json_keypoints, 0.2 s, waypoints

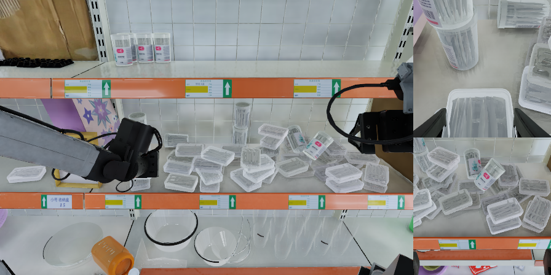R 191 -353 227, 84 -1 -55, -1 -100 0, 98. L 377 141 55, 87 2 -49, 1 -100 -2, 53. Camera -215 -20 438, 89 -2 -46, -2 -100 0
{"right": {"points": [90.5, -352.1, 292.4, 191.5, -294.3, 226.5, 190.4, -412.5, 227.0]}, "left": {"points": [272.4, 139.1, 114.2, 377.1, 104.8, 54.3, 376.5, 177.5, 55.7]}}

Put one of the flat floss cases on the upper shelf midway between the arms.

{"right": {"points": [90.5, -352.1, 292.5, 191.5, -294.3, 226.6, 190.4, -412.5, 227.1]}, "left": {"points": [271.8, 139.3, 119.9, 376.8, 109.7, 61.1, 376.3, 171.7, 61.7]}}
